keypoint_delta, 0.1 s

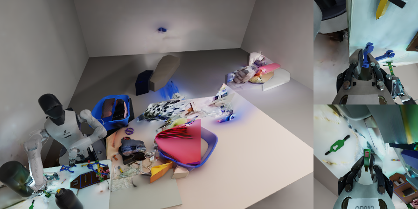R -1043 1504 638, -39 90 18, 41 0 91, 15. L -908 1566 906, -28 95 -16, 48 -1 -88, 10. Camera 1658, 0 62 78, 100 0 0

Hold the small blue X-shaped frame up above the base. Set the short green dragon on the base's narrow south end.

R500483500507501514495501487 L498485499493499508502499491
